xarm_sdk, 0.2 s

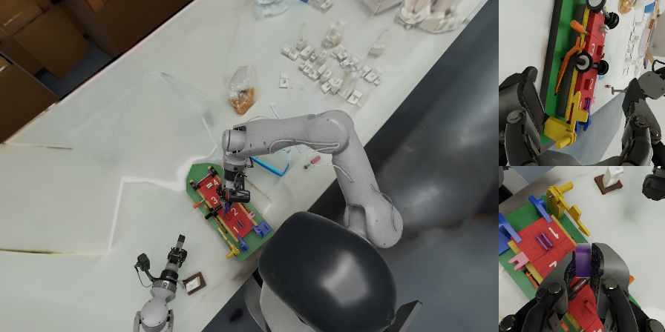R 368 -9 218, -42 71 -56, 73 63 26, 15. L 405 198 176, 49 -73 -49, 14 -49 86, 79. Camera 209 44 1186, 20 -22 -95, -74 -68 0
right.set_servo_cartesian([367.8, -9.1, 218.1, 155.2, -52.2, 151.0])
right.set_gripper_position(102)
left.set_servo_cartesian([405.3, 197.8, 176.5, 119.4, -8.0, 29.4])
left.set_gripper_position(558)

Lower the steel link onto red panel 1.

right.set_servo_cartesian([344.4, -2.5, 214.2, 163.0, -43.6, 158.2])
right.set_gripper_position(0)
left.set_servo_cartesian([405.3, 197.8, 176.5, 119.4, -8.1, 29.5])
left.set_gripper_position(561)
